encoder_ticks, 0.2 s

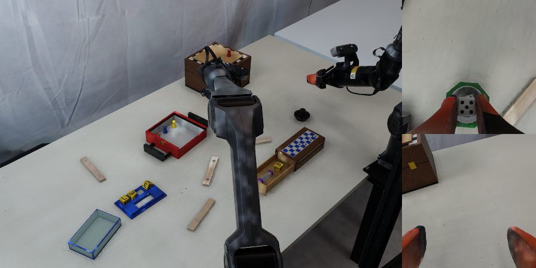R joints -30 94 -15 -31 -49 23, 322 -388 106, 89 -8 -45, -19 -96 -20, 71. L joints -28 137 -112 -28 50 56, 405 -95 80, 12 -50 -86, -98 -21 -1, 15. Camera -301 715 870, 56 -54 -63, -70 -72 0
1705,3118,1881,1699,1493,2307,71,1726,3602,772,1731,2622,2680,15

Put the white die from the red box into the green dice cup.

1705,3118,1881,1699,1493,2307,71,1724,3610,782,1728,2612,2688,0
